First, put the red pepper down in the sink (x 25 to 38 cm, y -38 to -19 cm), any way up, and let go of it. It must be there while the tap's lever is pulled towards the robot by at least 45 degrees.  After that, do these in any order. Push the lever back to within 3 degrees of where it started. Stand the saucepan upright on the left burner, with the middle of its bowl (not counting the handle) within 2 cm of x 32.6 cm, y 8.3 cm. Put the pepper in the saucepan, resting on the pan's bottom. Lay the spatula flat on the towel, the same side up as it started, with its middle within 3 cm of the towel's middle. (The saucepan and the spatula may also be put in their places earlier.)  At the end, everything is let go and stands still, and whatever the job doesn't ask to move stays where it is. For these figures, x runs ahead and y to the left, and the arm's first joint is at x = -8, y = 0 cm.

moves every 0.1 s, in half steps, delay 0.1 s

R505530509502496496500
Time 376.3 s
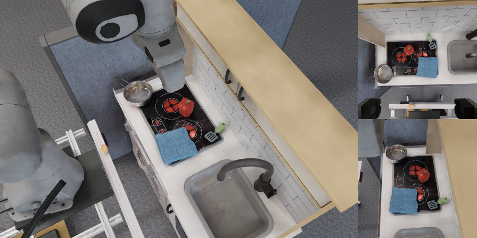C560 R485642365502600502544501410078e381559311

R508560517503494493500
R516606529508488488500
R515644540508484486500
R518666548508480486500
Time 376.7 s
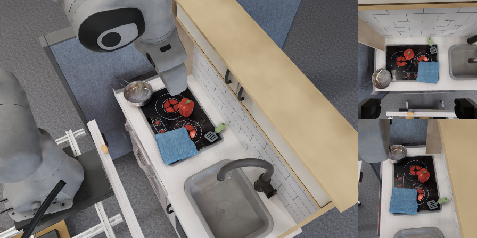C560 R488650368509599505547500412078e386557314

R520674553508480488500
R529672557507482490492
R537670560509484491492
R546668564508484492500
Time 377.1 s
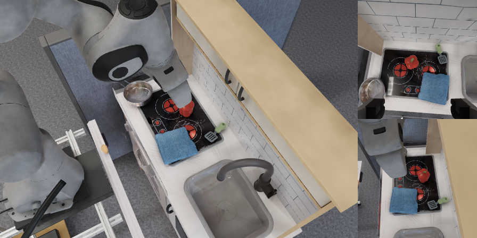C560 R491672375518598511554500416065e405553324

R552668565505486493505
R553646554502488495500
R551626547500490496500
R537588534499494497500
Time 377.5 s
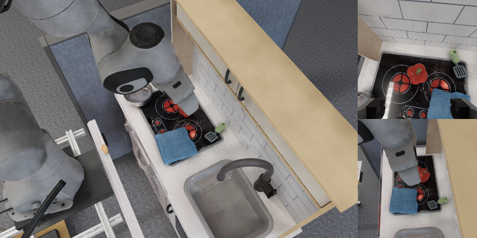C560 R496691382520597516559501419069e428555339

R528556521
R520530509
R511514505
R507508503
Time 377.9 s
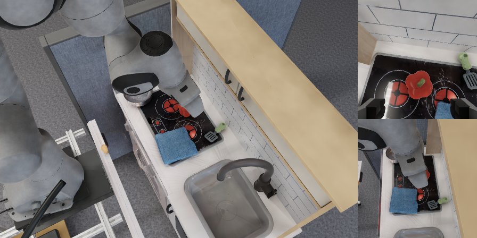C560 R499697384520597516560501420069e438558345

R504508502
R502508501
R502508501
R502508501
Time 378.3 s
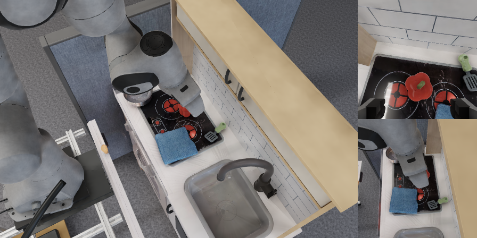C560 R499697384521597516560500420069e439559346

R502504501
hold
hold
hold
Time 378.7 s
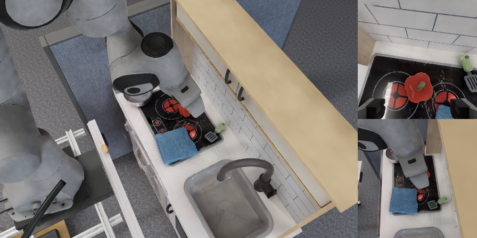C560 R500698385521597516560500420069e440559346

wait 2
R504518502
R507536505
R510558507
R515574511
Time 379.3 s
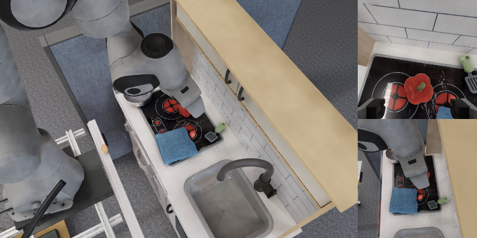C560 R500700385521596516560500420069e444561347

R515572511
R515564511
R513550510
R512538512
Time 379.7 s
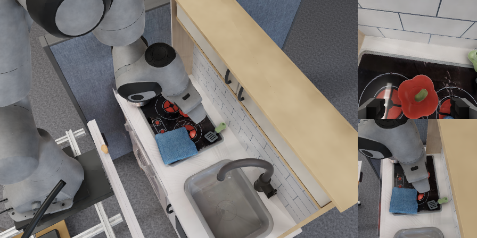C560 R502709385521597515559500419069e452567350

R509524510
R507512510
R504506506500496500495
R505502504500496500495
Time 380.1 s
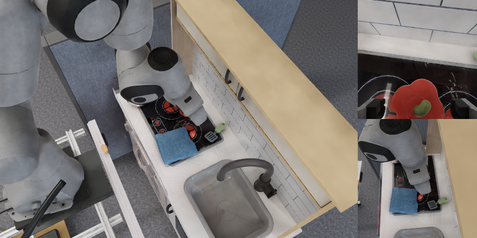C560 R502712386521597515559500419068e456570352

R503502503500496500493
R501502503500496500493
R501502503500498500493
R502502501500500500493
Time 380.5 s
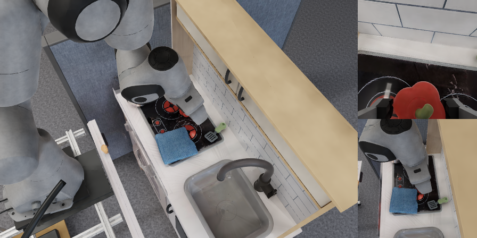C560 R503712387521597516560500420050e456570352

R496478494500500500493
R491452491500502500495
R485436489500502500493
R480420487499502502495
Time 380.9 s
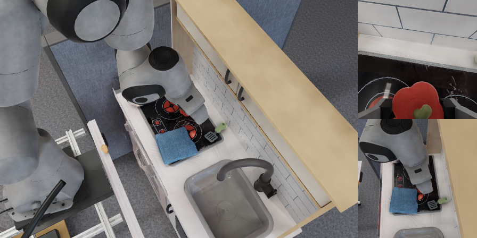C560 R504710387521596516561500421046e454568351

R475432487499502502495
R472448490499502502493
R473466492501502503495
R473480492500504504495
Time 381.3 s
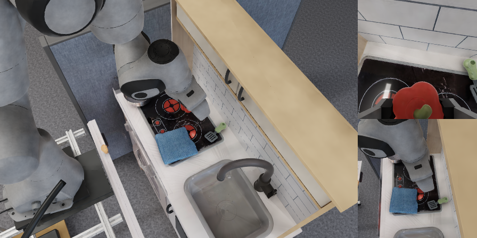C560 R504704386522596516561499421044e448564349

R476486496500504504506
R477486497
R483486499
R487486501
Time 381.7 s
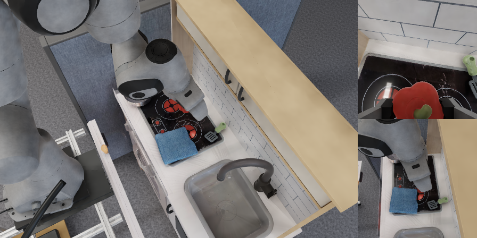C560 R502703385521597516561500421044e446563348

R491490500
R496496500
hold
R501504503
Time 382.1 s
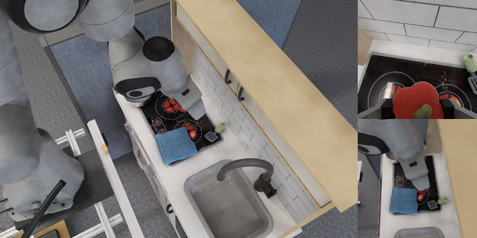C560 R500701385521597516560500420044e444561347

R503504503
R503504503
R504504502
R504504500
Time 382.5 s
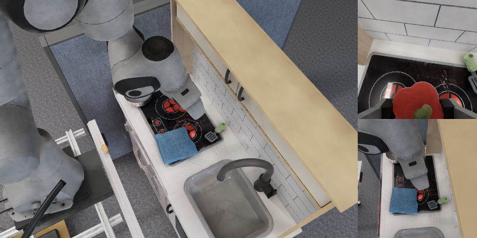C560 R500701385521597516560500420044e444561347

R504504500
R504504500
R504504500
R501504468500504500500
R497504437500508500500
R492504389500514500500
R487500356499518497500
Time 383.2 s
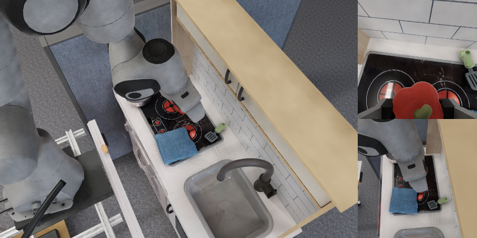C560 R500702379520597515556502417044e445561343

R491496334499516497500
R493492328498514495500
R504490333500512496500
R516490341500510496500
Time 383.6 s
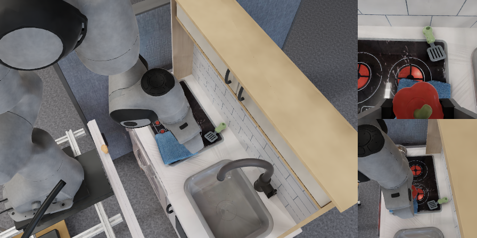C560 R501704354520597512549501413044e447560330

R530494349500504496500
R541496354
R550504358
R559512362
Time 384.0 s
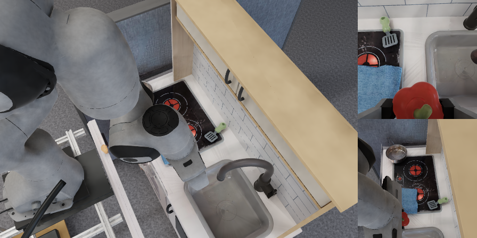C560 R506703330523597510544499410044e447561317

R569552393503494499500
R574592421504492500500
R565616463504492500500
R556630492504490500500
